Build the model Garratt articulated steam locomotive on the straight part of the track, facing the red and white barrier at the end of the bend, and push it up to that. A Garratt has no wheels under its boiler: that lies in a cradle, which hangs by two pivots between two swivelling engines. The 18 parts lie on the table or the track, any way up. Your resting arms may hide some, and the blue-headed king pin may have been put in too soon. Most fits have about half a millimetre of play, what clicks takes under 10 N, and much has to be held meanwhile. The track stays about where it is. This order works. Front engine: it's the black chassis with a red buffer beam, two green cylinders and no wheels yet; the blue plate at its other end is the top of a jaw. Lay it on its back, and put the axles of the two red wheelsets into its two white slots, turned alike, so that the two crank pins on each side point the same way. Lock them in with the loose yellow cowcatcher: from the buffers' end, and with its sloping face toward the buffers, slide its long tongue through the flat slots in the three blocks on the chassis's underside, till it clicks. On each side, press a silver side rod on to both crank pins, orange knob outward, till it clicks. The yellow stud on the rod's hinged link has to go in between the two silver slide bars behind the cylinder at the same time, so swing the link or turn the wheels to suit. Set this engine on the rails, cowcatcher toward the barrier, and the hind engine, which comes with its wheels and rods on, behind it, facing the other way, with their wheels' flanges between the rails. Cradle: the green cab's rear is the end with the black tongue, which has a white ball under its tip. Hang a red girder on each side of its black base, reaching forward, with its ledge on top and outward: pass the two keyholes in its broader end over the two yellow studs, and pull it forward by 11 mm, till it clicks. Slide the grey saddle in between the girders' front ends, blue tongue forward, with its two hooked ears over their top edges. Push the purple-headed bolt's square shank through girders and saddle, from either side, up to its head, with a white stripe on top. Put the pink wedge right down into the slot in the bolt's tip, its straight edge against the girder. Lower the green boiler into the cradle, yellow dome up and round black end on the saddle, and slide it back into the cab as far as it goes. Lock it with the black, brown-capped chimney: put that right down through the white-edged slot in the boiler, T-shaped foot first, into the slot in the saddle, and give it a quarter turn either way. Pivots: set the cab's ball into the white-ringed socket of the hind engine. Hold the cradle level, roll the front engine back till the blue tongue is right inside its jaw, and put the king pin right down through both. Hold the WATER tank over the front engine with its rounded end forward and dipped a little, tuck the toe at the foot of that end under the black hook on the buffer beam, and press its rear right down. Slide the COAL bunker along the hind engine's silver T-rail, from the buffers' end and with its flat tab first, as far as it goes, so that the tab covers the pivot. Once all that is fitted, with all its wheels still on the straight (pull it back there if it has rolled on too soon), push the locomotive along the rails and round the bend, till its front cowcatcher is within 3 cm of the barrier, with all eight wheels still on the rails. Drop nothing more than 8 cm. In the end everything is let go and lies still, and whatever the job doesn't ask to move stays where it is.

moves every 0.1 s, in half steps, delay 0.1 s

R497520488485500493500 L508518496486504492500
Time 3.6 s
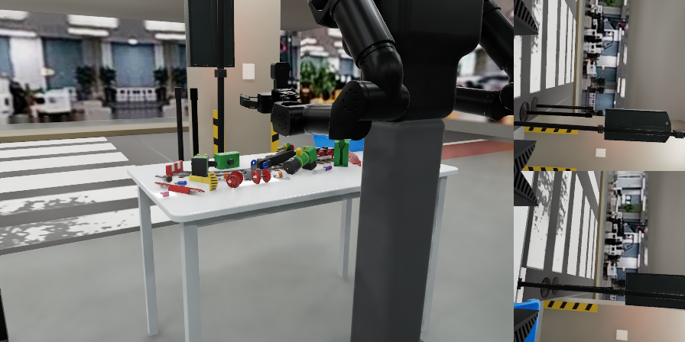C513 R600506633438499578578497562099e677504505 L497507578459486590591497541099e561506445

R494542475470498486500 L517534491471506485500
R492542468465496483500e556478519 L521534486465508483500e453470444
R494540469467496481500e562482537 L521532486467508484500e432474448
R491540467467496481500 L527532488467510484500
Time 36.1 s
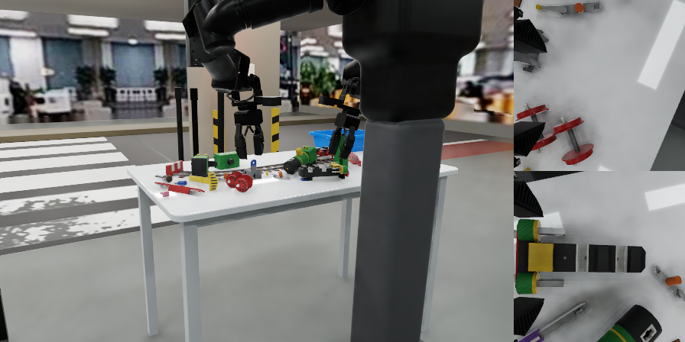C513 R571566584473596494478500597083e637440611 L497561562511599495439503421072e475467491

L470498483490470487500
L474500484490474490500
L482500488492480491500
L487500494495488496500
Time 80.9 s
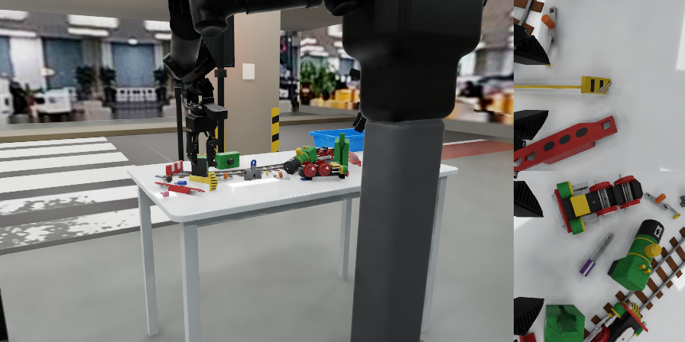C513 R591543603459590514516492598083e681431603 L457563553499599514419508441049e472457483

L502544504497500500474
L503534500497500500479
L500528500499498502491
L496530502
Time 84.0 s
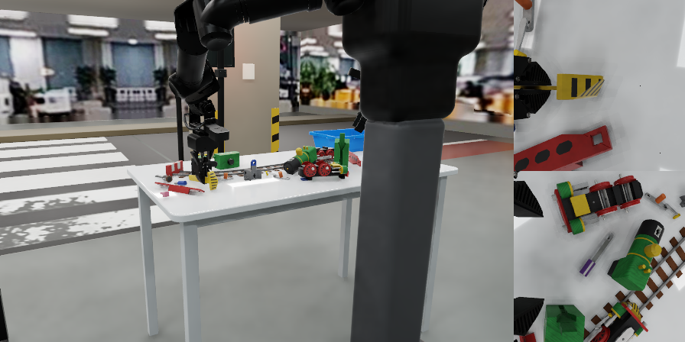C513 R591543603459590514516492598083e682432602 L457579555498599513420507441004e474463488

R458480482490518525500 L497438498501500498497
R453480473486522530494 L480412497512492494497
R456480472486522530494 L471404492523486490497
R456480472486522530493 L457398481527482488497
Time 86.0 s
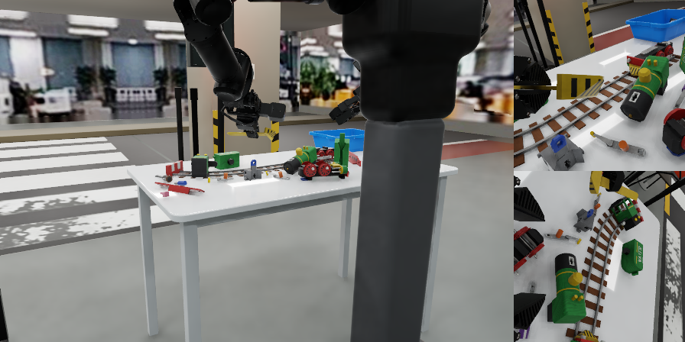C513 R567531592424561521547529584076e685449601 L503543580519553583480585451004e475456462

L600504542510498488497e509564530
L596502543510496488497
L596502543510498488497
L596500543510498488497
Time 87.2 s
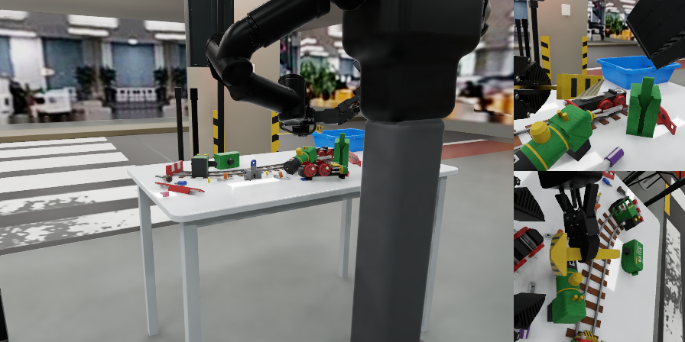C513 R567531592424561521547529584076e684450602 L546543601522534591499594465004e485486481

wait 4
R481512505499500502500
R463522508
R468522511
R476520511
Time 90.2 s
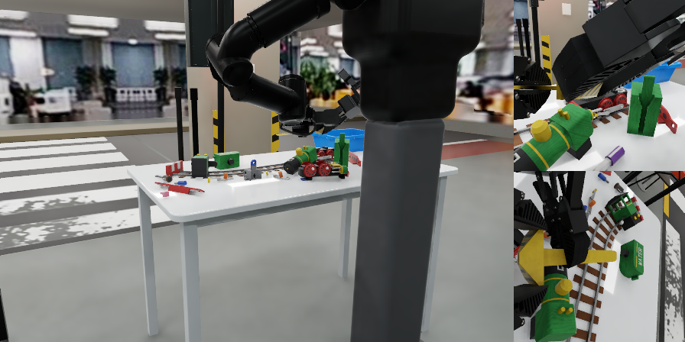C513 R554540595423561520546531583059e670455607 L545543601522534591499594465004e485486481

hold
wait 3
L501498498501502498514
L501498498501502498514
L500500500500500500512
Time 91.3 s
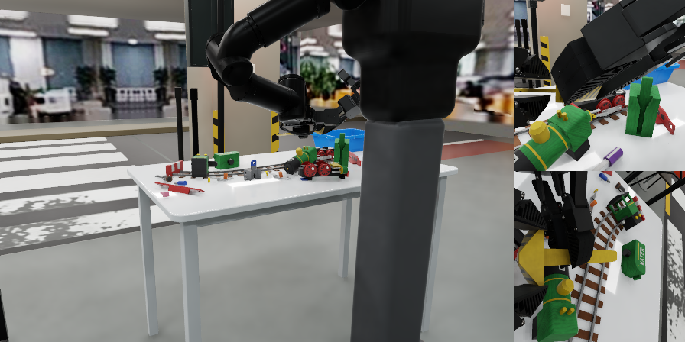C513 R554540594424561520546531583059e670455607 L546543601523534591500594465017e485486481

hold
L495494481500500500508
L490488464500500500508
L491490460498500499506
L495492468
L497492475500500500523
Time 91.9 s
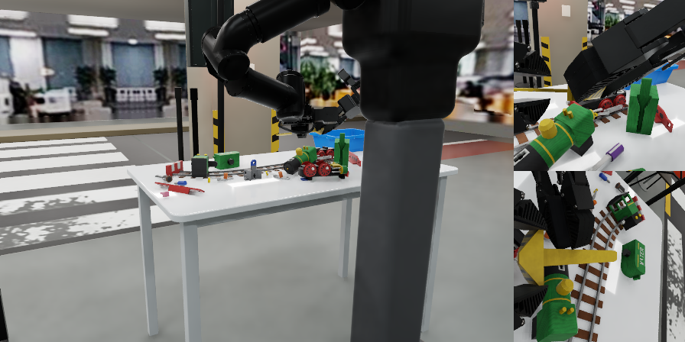C513 R554540594423561520546531583059e670455607 L544540596523534591500594465024e483483477

L498494478500500500522
L498496480500500500517
L498498483500500500507
L498498483
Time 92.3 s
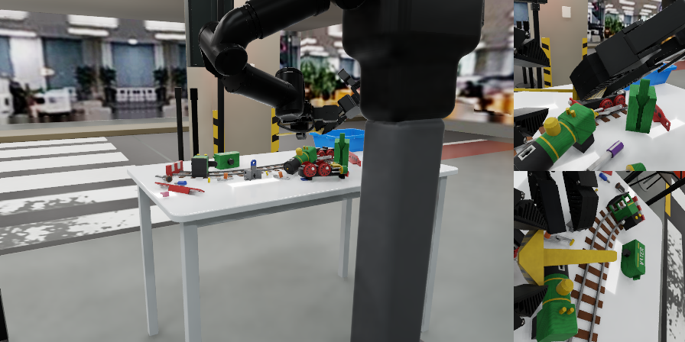C513 R554540594423561520546531583059e670455607 L543539591523533591500594466045e482480473

L497498485
L497498485
L500498490
L501500496
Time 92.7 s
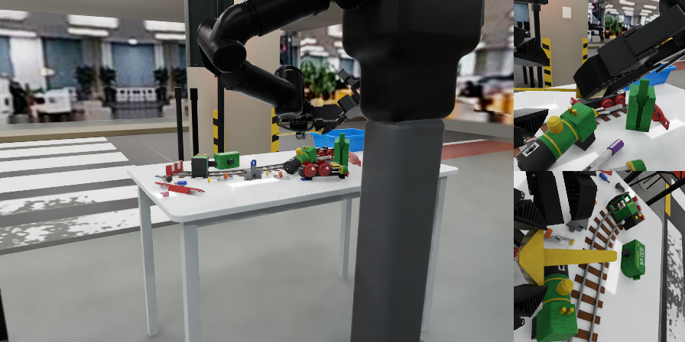C513 R554540594423561520546531583059e670455607 L543538589523533591500594466045e481479471

hold
hold
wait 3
R550508499506488502490 L505514494483500496513
R598516496512478502490 L507526491467500494513
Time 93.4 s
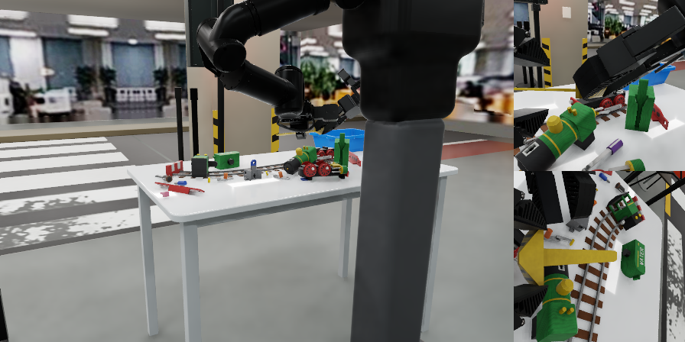C513 R556539594421558517541530586059e675454604 L543541587523539589501591459048e481478472

R629534498510478498490 L507516498465500492523
R623528493510476500490 L504514501465500492517
R624530499511476499490 L507514501467500494513
R622530501511476499490 L507514501465498495507
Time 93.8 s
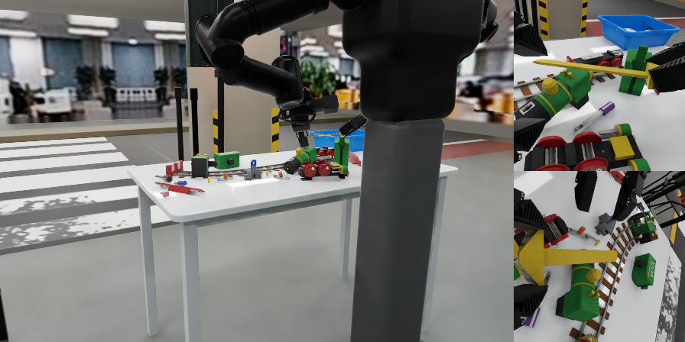C513 R578544593418557508526523594059e693451595 L545546585526559576505578438068e480477475

R614542504512476502490 L510516500464498494500
R607556504513476503490 L507514503467498494500
R598574502515472504490 L503518502465496495500
R595590499516470505490 L503520502464496497500
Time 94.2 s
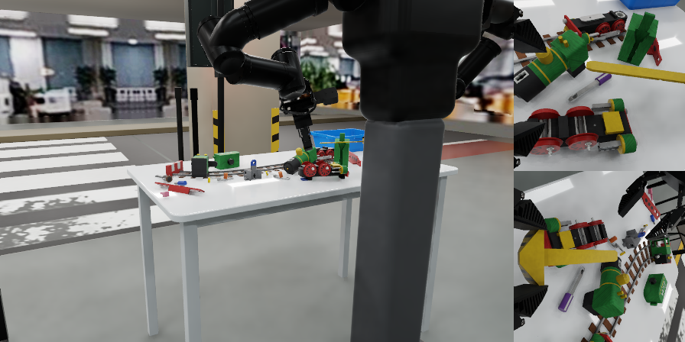C513 R602553594415553496503511599059e702453586 L547552583528579554510554416072e481479484

R585590496515470504490 L506518502466496498500
R581582495512474502490 L503520502464494500500e519522556
R555556498509482502490 L504522501462494500500e524522563
R535538498506490499490 L504522501462492500500
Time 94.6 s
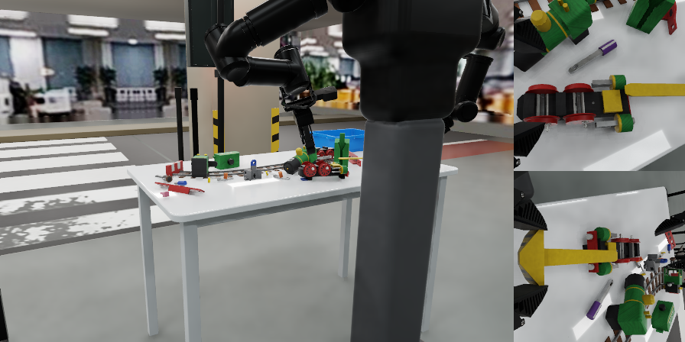C513 R615566593415551486485502599059e694460592 L549557581528590533512531406072e484482494

R514518496 L503520502466492501500
R505506497 L503520502469494501500
R501500498 L502516501474496500500
L498512503480496502500
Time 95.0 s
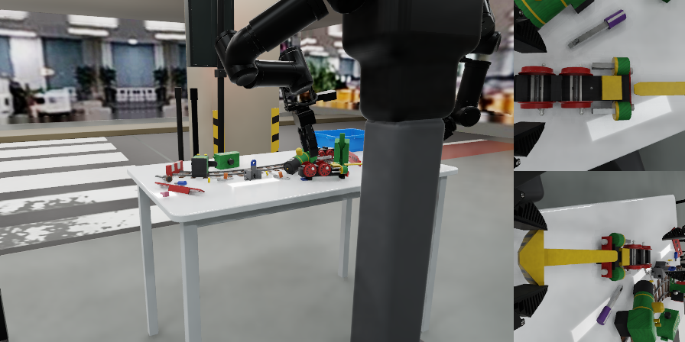C513 R618569593416551484481500598059e692464592 L551562580527596511517506402072e488485506

L499508502489498501500
L500504503
hold
hold
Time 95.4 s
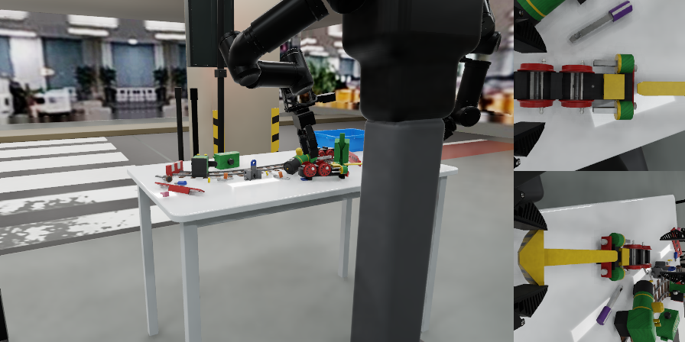C513 R618569593416551484481500598059e692464592 L550563580527596504518500402072e490485510

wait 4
L505518504499500502500
L509536505
L510538503
L507534498
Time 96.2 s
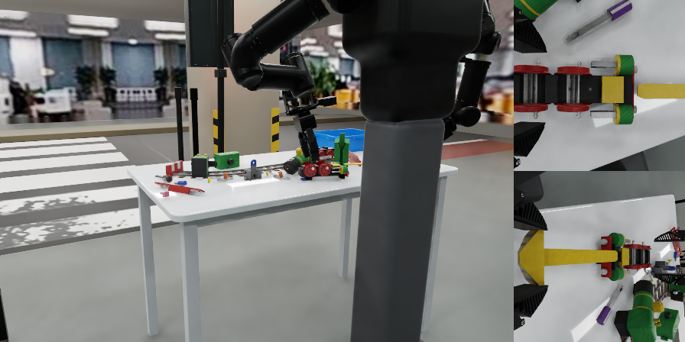C513 R618569593416551484482500598059e692464592 L552568581526596504518499402072e492486511

L506526499
L506522499
L506518499
L504514498
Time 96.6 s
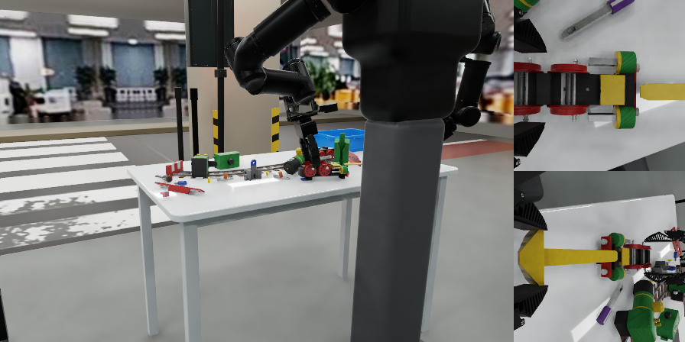C513 R618569593416551484482500598059e692464592 L553572581526596504518499402072e494488512

L504514498
L504516498
L504518498
L503512500
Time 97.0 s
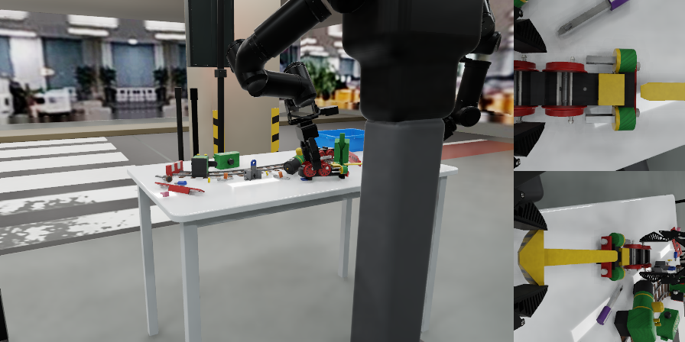C513 R618569593416551484482500598059e692464592 L553575581526596504518499402072e495489512

L501506498
hold
hold
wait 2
L501500498500500500460
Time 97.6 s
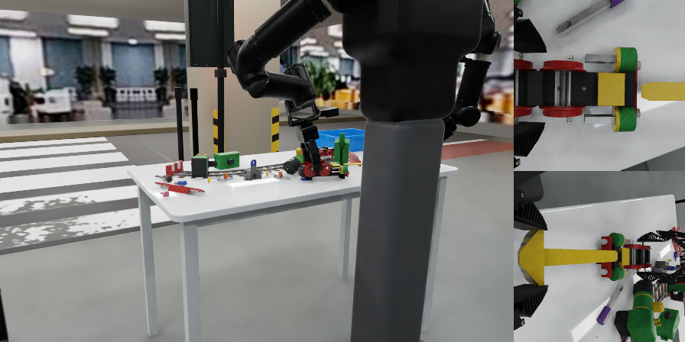C513 R618569593416551484482500598059e692464592 L554576581526596504518499402072e495490512

L500500500500500500460
L500500500500500500460
L500500500500500500460
L500500500500500500460
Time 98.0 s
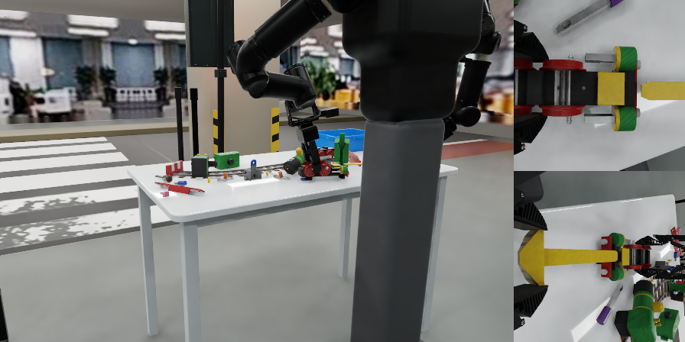C513 R618569593416551484482500598059e692464592 L554576581526596504518499402054e495490512

L500500500500500500460
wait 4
R494502498
R488504498
R483504496500502500490
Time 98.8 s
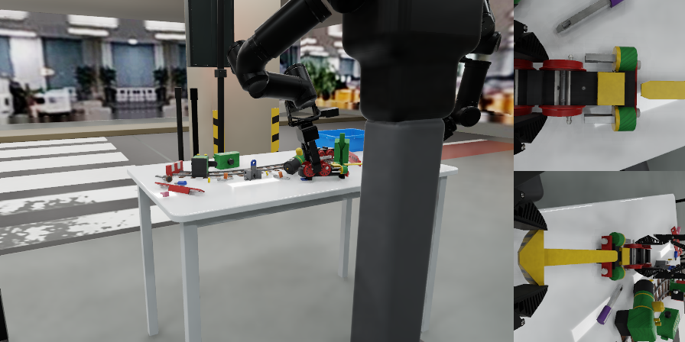C513 R618570593416551484482501598059e692464592 L554576581526596504518499402054e495490512

R483502496
R490500497
R494500501
R497500500
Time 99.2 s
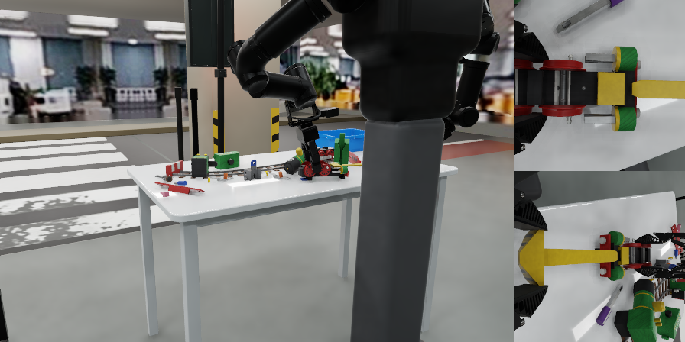C513 R616570592415551485483501599059e691464593 L554576581526596504518499402054e495490512

hold
R496500502
R496500502
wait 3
R496502499
R491502498502500501490
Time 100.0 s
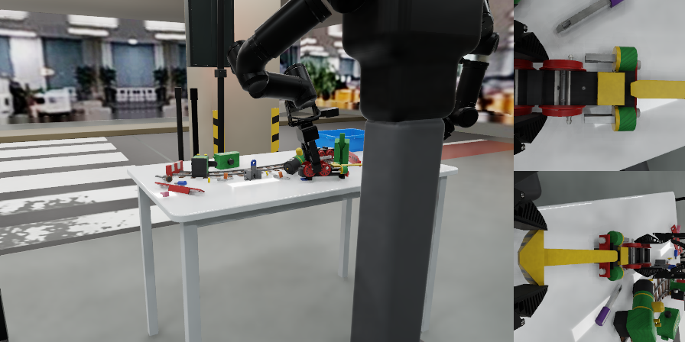C513 R615570592415551485483501598059e691465593 L554576581526596504518499402054e495490512

R490502500
R491502498
R491502498
R490500497
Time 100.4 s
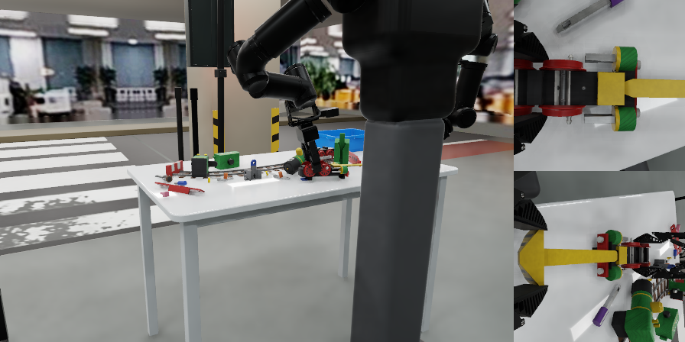C513 R614571593415551485483500599059e690465594 L554576581526596504518499402054e495490512

R488500496
R488500496
R493498499
hold
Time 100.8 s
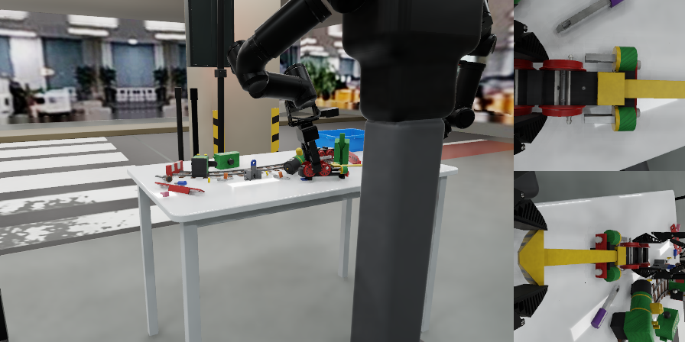C513 R612571592415551485483500599059e690465594 L554576581526596504518499402054e495490512

hold
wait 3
R488498496
R477498494
R469498493
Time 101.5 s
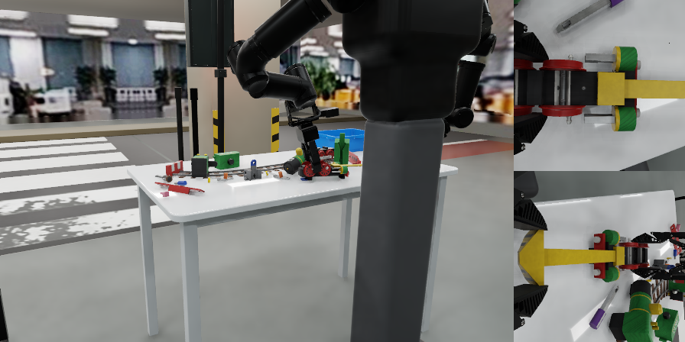C513 R610571592415551485483500599059e689465594 L554576581526596504518499402054e495490512

R468496495
R467496494
R465496495
R468496495
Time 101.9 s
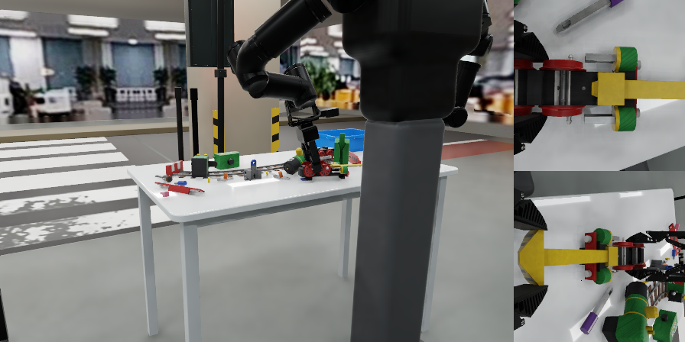C513 R604570590415551485483500599059e687465596 L554576581526596504518499402054e495490512

R471496495
R473496496
R474496497
R477494497
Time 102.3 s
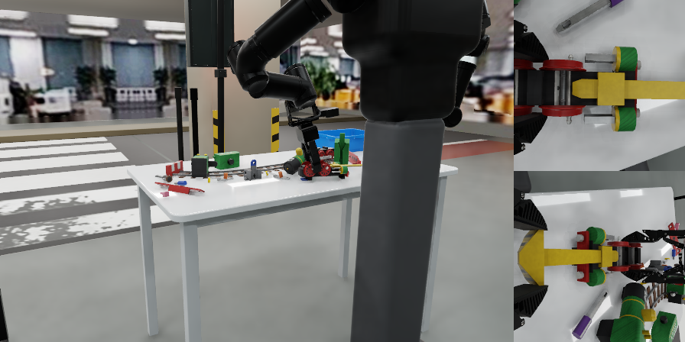C513 R600571589416552485483500599060e685465597 L554576581526596504518499402054e495490512

R478494498
R477494497
R477494497
R477494497
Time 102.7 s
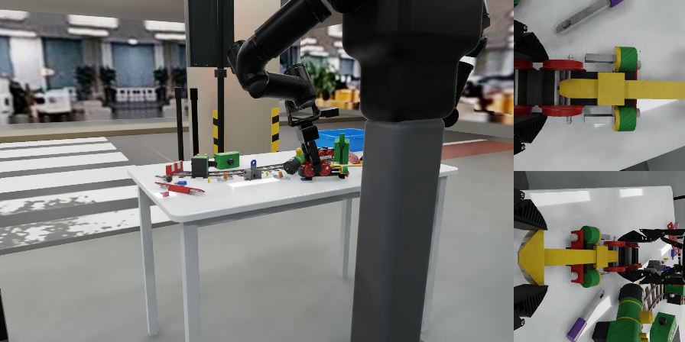C513 R597571589416552485483500599060e684465598 L554576581526596504518499402054e495490512

R477494497
R481494498
R483494499
R481494498
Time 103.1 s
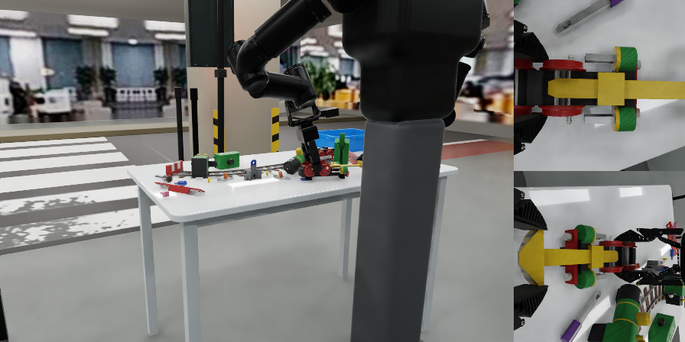C513 R594571588416552485483500599060e682465598 L554576581526596504518499402054e495490512

R484494497
R488494498
R490494500
R490494500
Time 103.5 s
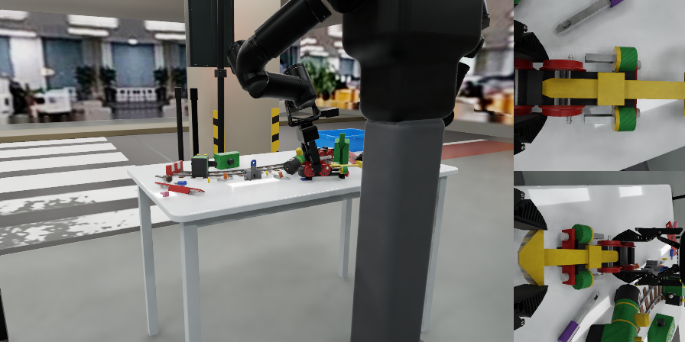C513 R593571588416552485483500599060e682466599 L554576581526596504518499402054e495490512

R493494499
R494496501
R494496501
R494496501
R497496500
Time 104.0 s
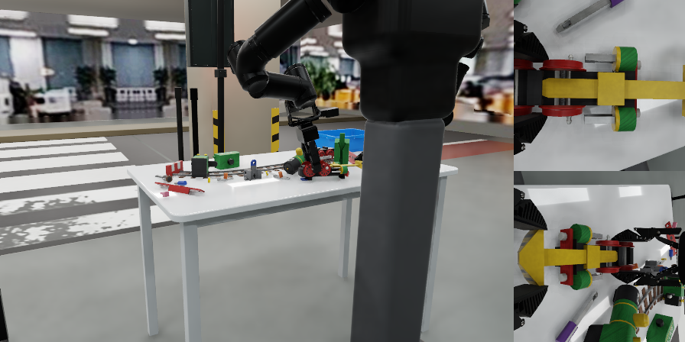C513 R592570588416551485483500599060e681466599 L554576581526596504518499402054e495490512

hold
R487496497501500498490
R475494496
R471494495500498497490
R471496495
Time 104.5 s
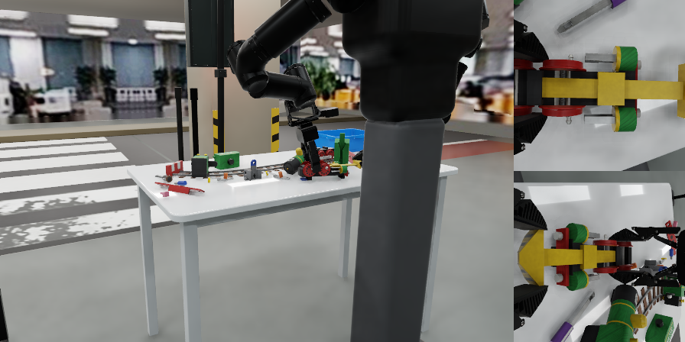C513 R590570588416553486483499599060e680465600 L553576581526597504518499402054e495490512

R469494491 L507500498
R473494492 L508500499
R476496491 L508500499
R476498491 L510500498
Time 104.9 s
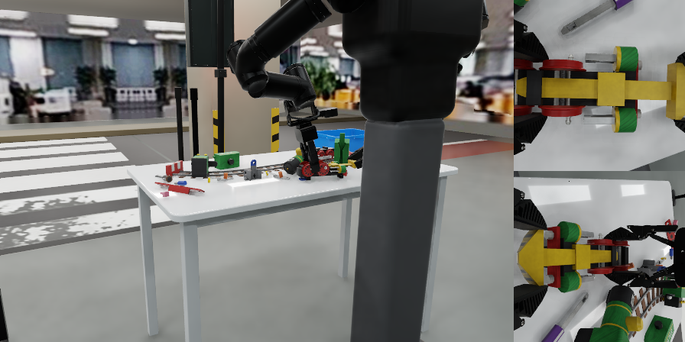C513 R585570587416553486483500599060e678465601 L552576581525597504519499402054e495490512

R478500492 L510500498
R481500492 L510500498
R489500494 L510500498
R489502494 L510500498
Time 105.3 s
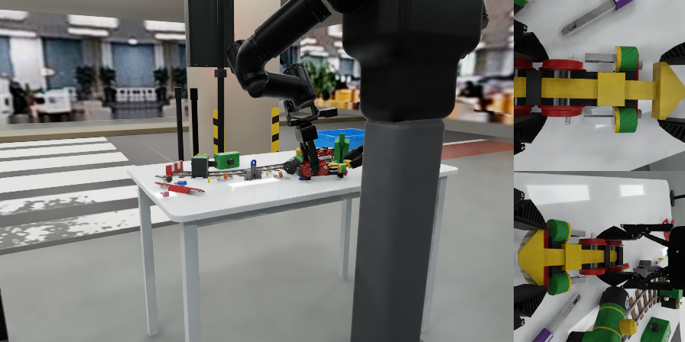C513 R581569587416553485483500598059e675466602 L552576581525597504519499402054e495490512

R488502493 L510500498
R488502493 L510500498
R489502494 L510500498
R489502494 L510500498
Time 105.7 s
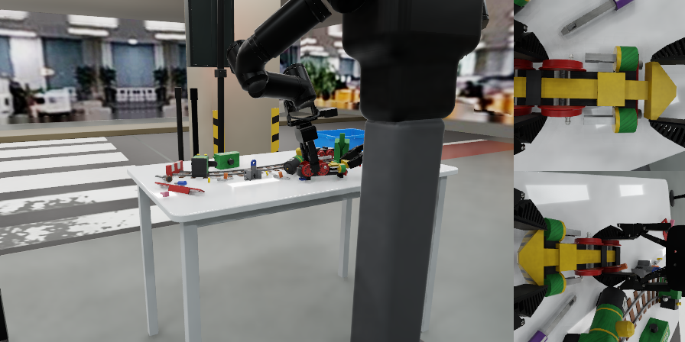C513 R578569586416553485483500598059e674466602 L552576581525597504519499402054e495490512

R488502493 L510500498
R494502495 L510500498
R498502496 L510500498
R501502496 L510500498
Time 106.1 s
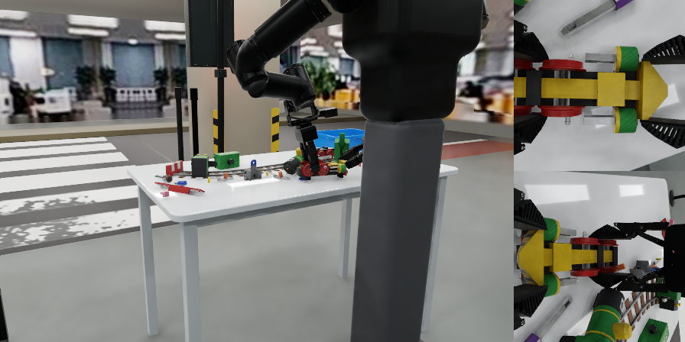C513 R577569586416553485483500598059e673466603 L552576581525597504519499402054e495490512

R501502496 L510500498
R501502496 L510500498
L510500498
L510500498
L510500498
L510500498
L510500498
L510500498
L510500498
L510500498
L510500498
L510500498
L510500498
R500500500 L510500498
R500500500500500500514 L510500498
R500500500500500500510 L510500498
R500500500500500500508 L510500498
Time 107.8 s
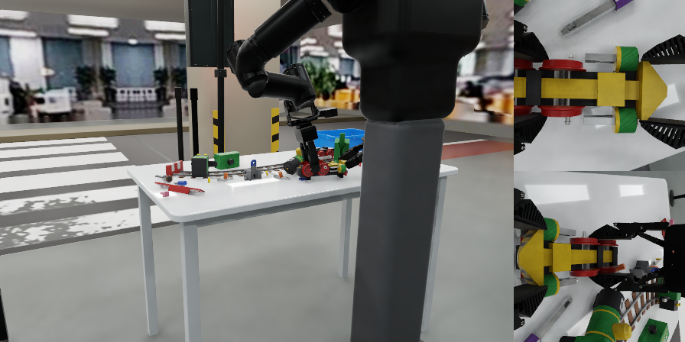C513 R576569585416552485482500598063e673466603 L552576581525597504519499402054e495490512

R503504505 L507500498
R505504509 L506500499
R504504508
R504504508
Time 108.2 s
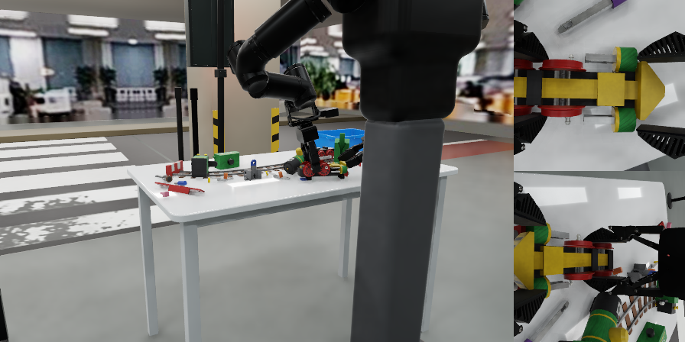C513 R576569584416552484482500598068e673466603 L553576581526597504518499402054e495490512

R525488510
R548474513
R561464513
R562456512
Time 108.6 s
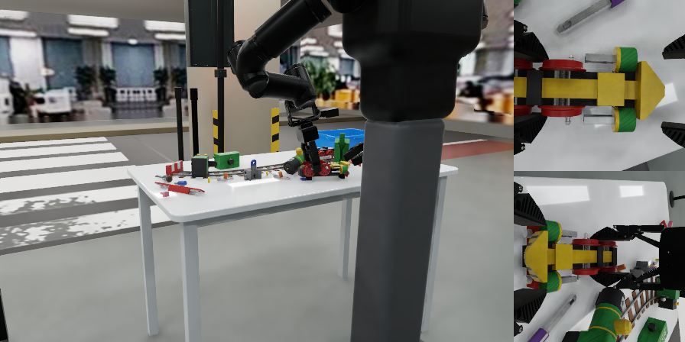C513 R583566587416553485482500598068e678463602 L554576581526597504518499402054e495490512

R536472506
R507490501
R497496498
R498496499
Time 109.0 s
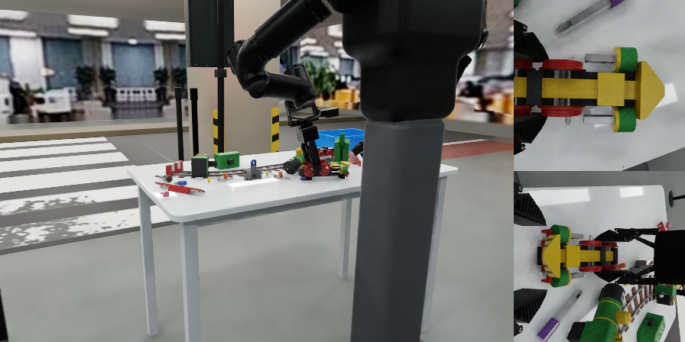C513 R589562588416553485483500598068e685458599 L554576581526597504518499402054e495490512

R497496498
R497498498
hold
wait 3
R465482508493488492494 L498476499
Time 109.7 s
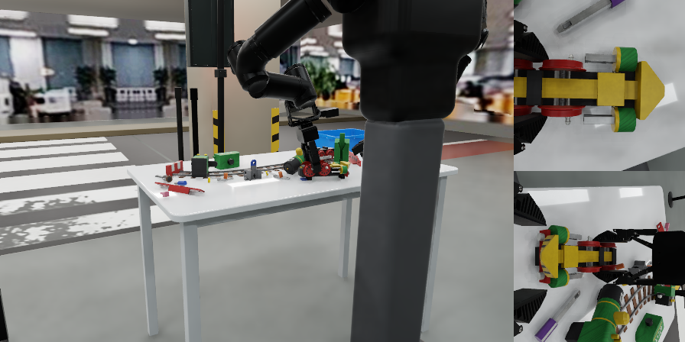C513 R589562588416552485482500598068e682457601 L554576581526597504518499402054e495489512

R431464516484474485494 L498454499
R403444528486470486488 L491448508508508499490
R408450529487470484491 L484454513515514497490
R412454530485470483490 L475458508521520493490
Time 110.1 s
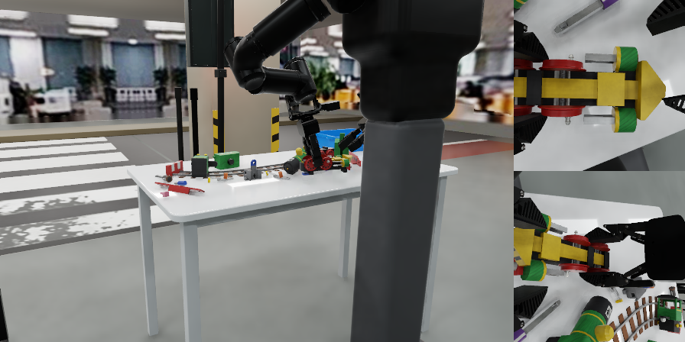C513 R574554590429559461464517592058e669451607 L554568579528596505512501401054e491486509

R411454534485472483494 L473456509527528491490
R411454534485472483500 L467458509530532491490
R410454533485472483500 L468462511532532489490
R418460532488476486500 L470464509532528492490
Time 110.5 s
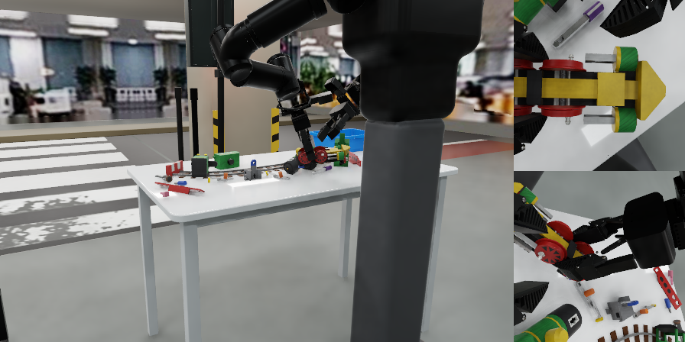C513 R559546593446560441450533580053e650447611 L551562579537592514492518402054e484481500

R424464531490478487500 L465468508529526495490
R451480522493486489500 L471470507528526494490
R465488518497494495500 L468470511529524495490
R490498510 L467470509531524497490
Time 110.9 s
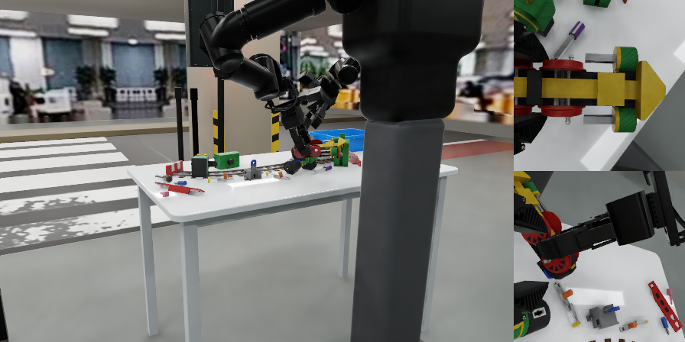C513 R546539597460560430442543569053e630448610 L547556579547585523474539411054e479476492

R495500503 L468468508531524497490
L468468508531522497490
L467470509532520498490
L470470509534520499490
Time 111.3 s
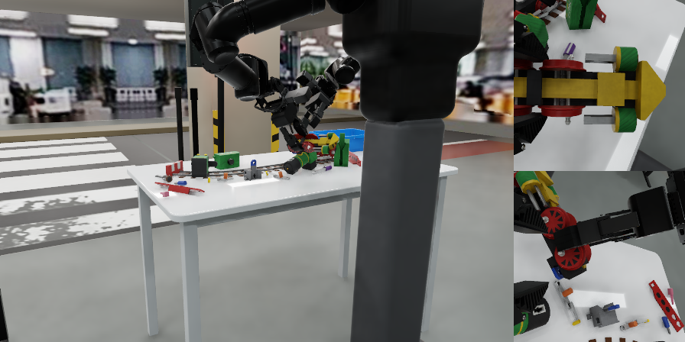C513 R545539598461560430442543569053e628448609 L542551579555577532461558428054e477472487

L471470510534520499490
Re509510502 L474472513534520499490
Re509510502 L474474513534518499490
L477474512534518502490
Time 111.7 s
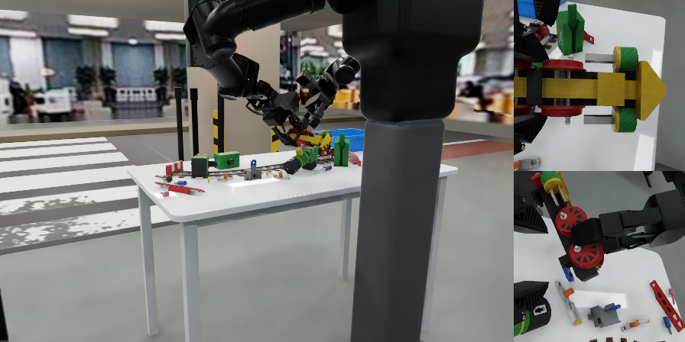C513 R545539598461560430442544569053e629449609 L539547580562567540452573451054e476470485

L479476514534516502490
L485476516536516500490e502504488
L485480516537514502490e503508487
L490482515537512502490
